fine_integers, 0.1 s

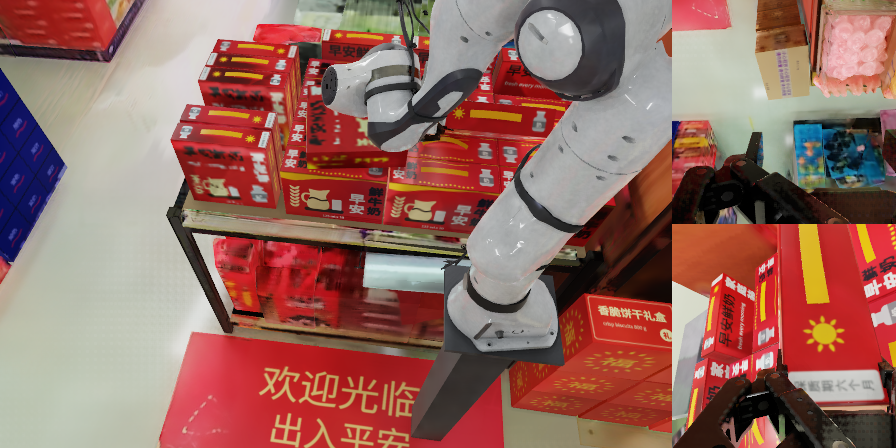R 100 -640 381, -74 -44 -52, 2 75 -66, 59. L 345 325 565, 45 1 -89, 0 100 2, 88. Camera 247 197 1136, 7 -56 -83, -99 -13 0
10014,-63978,38116,-3889,-21998,8185,5851,34503,32544,56453,77,26713,197,8780

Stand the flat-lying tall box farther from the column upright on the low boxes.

8971,-67343,40510,-3202,-22248,6604,1882,34502,32544,56451,77,26714,198,8780
